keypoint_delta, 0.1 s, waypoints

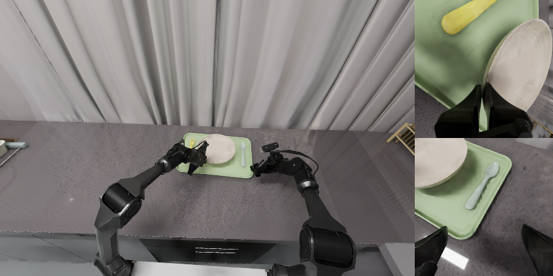R 260 691 492, -27 74 61, 92 1 40, 99. L 1 727 535, 37 81 45, 47 -59 66, 5. Camera 787, 1 73 68, 100 -2 0

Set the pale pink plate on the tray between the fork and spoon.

R498491503494484517498491509 L500519505491511489495503494
